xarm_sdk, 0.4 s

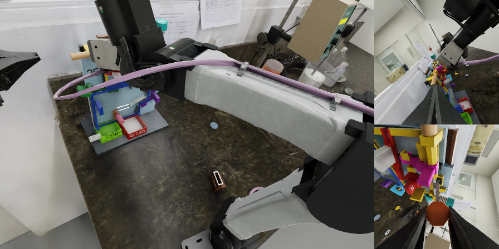R 394 -134 335, 89 -30 -35, 38 6 92, 30. L 363 76 343, 23 -96 14, -83 -27 -48, 0. Camera -34 6 597, 54 -41 -74, -41 -89 20
right.set_servo_cartesian([393.7, -134.2, 335.4, 110.7, 9.7, 74.9])
right.set_gripper_position(283)
left.set_servo_cartesian([363.4, 75.6, 343.2, -74.0, -60.0, 179.4])
left.set_gripper_position(0)

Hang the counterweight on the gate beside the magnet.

right.set_servo_cartesian([391.6, -133.7, 338.5, 94.4, 0.9, 72.9])
right.set_gripper_position(0)
left.set_servo_cartesian([363.3, 75.6, 343.3, -74.0, -59.8, 179.4])
